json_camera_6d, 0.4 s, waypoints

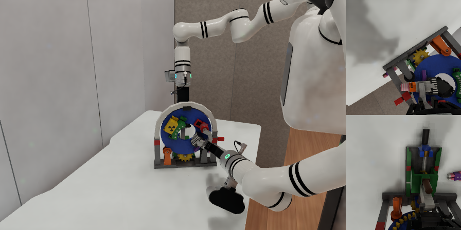R 38 34 969, 2 100 -7, 100 -1 8, 34. L 122 96 832, -19 -16 97, -86 -46 -24, 20. Camera 515, 0 -93 -37
{"right": {"position": [0.038, 0.034, 0.969], "rotation": [-0.081, 0.070, 0.994, 0.997, -0.012, 0.082], "gripper": 0.034}, "left": {"position": [0.122, 0.096, 0.832], "rotation": [-0.481, 0.875, 0.048, -0.856, -0.457, -0.243], "gripper": 0.020}}

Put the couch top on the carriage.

{"right": {"position": [0.038, 0.033, 0.971], "rotation": [-0.070, 0.089, 0.994, 0.997, -0.011, 0.071], "gripper": 0.000}, "left": {"position": [0.122, 0.096, 0.832], "rotation": [-0.487, 0.872, 0.055, -0.854, -0.462, -0.238], "gripper": 0.019}}
